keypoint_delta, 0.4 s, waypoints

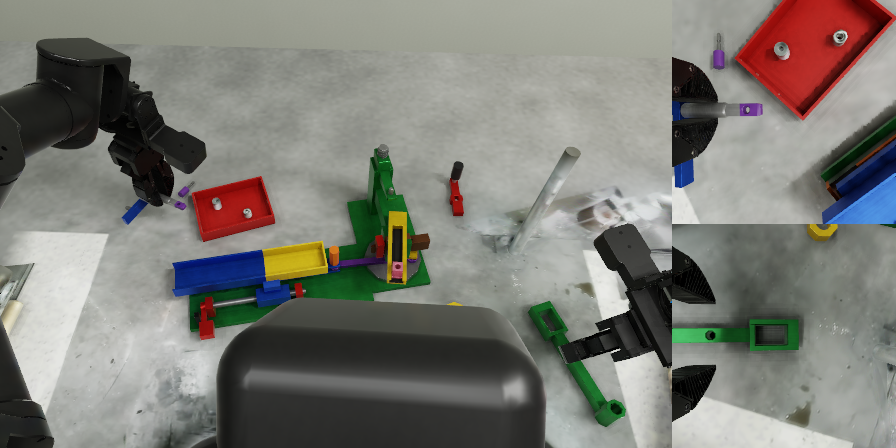R 379 767 324, -8 97 24, 95 0 32, 55. L -322 758 614, -4 100 5, -48 2 -87, 14. Camera 833, 0 81 59, 100 0 0

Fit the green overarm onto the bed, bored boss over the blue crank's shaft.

R500500500496500499504500501 L588469472612481480596479457
